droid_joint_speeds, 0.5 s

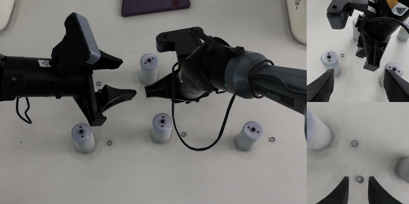R joints 33 115 -68 -14 31 32, 372 -90 37, 34 6 -94, 22 -98 2, 24. L joints -20 101 -49 86 -40 -52, 333 29 141, 30 -79 -53, -94 -35 0, 61. Camera -2 -6 701, 46 -3 -89, -1 -100 3

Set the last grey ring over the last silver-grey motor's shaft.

[0.03, 0.03, 0.03, -0.15, -0.03, 0.24, 0.75, 0.00, 0.00, 0.00, 0.00, 0.00, 0.00, 0.38]
